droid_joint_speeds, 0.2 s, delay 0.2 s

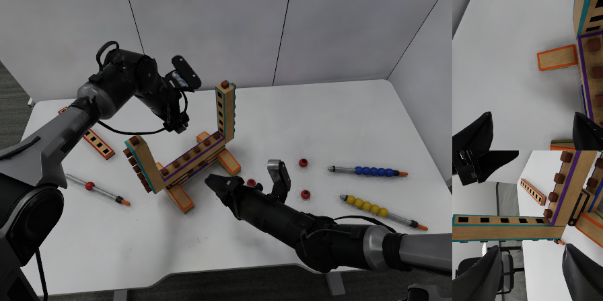R joints 59 88 -32 19 -34 67, 245 17 190, 64 70 -31, -8 -34 -94, 46. L joints -20 113 -100 0 59 39, 440 110 185, 34 -17 -92, -85 -47 -23, 61. Camera -3 8 704, 54 -2 -84, -5 -100 -1

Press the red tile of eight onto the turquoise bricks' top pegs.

[0.00, 0.00, 0.00, 0.00, 0.00, 0.00, 0.53, 0.35, 0.13, 0.00, 0.47, -0.18, 1.14, 0.38]
